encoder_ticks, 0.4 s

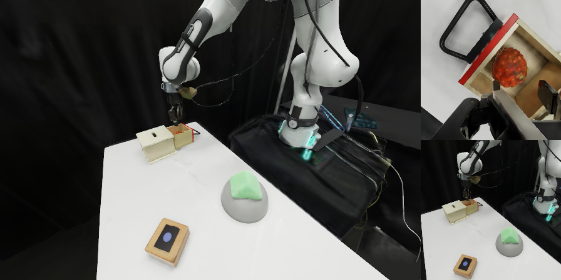R joints -24 26 -18 -114 17 140 -14, 468 -395 127, 7 3 -100, 64 77 7, 50. Camera 660 289 469, -41 -72 -56, -85 52 -3
1773,2344,1849,750,2245,3645,1894,50

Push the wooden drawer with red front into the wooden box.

1685,2260,1856,618,2433,3686,1830,34
